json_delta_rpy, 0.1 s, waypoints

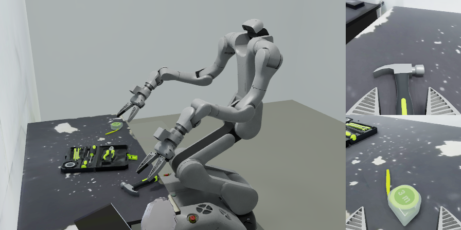R 401 -311 58, 71 33 -62, 42 -91 0, 105. L 439 400 53, 74 28 -62, 35 -94 0, 72. Base. Camera 741 1759 835, -28 -90 -34, -95 30 0

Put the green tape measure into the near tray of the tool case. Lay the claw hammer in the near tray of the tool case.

{"right": {"position": {"x": 10.6, "y": 7.8, "z": -17.4}, "rotation": {"roll": -0.2, "pitch": -0.5, "yaw": 0.0}, "grip": 0.83}, "left": {"position": {"x": 8.3, "y": 4.6, "z": -19.0}, "rotation": {"roll": 0.0, "pitch": -0.4, "yaw": -0.5}, "grip": 0.55}, "base": {"forward": -0.5, "left": 0.0, "turn_left": 0.0}}
